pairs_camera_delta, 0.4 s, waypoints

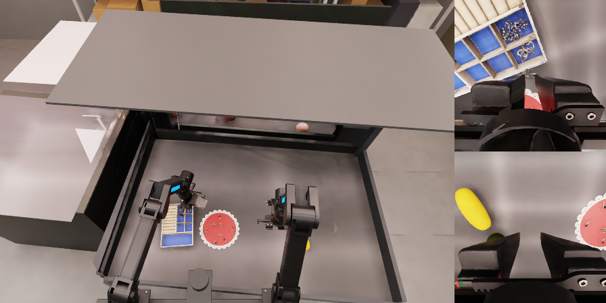R 211 336 1173, -2 59 81, -100 -2 -2, 29. L -182 276 1360, 16 57 81, 32 -80 51, 15. Camera 1344, 2 -57 -82

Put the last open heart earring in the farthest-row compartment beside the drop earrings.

R: position x=+0 y=+0 z=+0 rotation rx=+0.0 ry=-0.1 rz=+0.0 grip=+1 | L: position x=-19 y=+20 z=+27 rotation rx=-1.8 ry=-0.5 rz=+1.4 grip=-4
